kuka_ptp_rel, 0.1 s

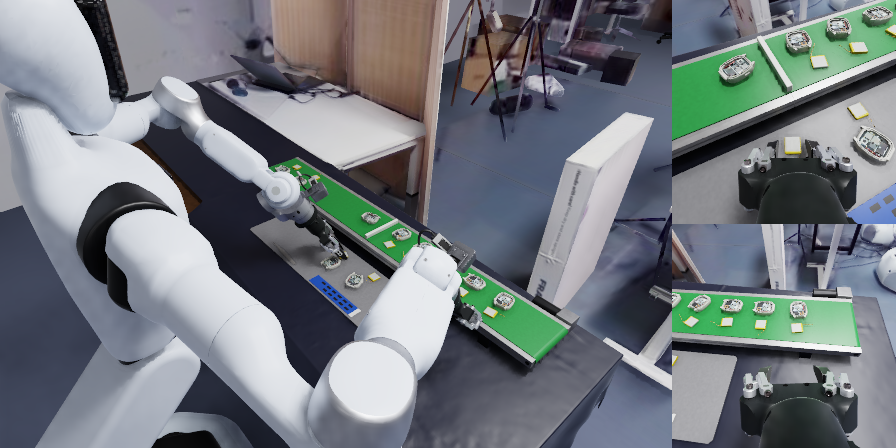R joints 14 9 -61 107 105 -34 23, 537 -378 125, 61 5 -79, 8 -100 0, 65. L joints -22 -55 85 -95 -112 18 -37, 576 52 14, 52 -24 -82, -43 -90 -1, 41. Camera -115 -723 854, 53 62 -58, 76 -65 1

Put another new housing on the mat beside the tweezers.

R: GRIP(66.0)
L: PTP_REL {A1 -1.22, A2 0.71, A3 -0.54, A4 -1.13, A5 -0.90, A6 0.81, A7 -0.71}
L: GRIP(41.8)
